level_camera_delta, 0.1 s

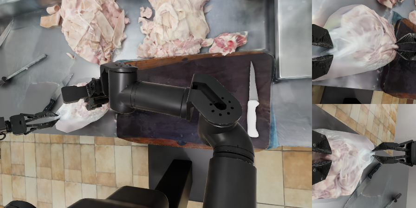R -501 621 -8, -78 57 -24, -29 0 96, 13. L -680 633 -77, 56 81 16, 29 -1 -96, 14. Camera 750, -30 95 -2, 95 30 0

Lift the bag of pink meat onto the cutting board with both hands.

R504487500500500500487 L503487501500500500486
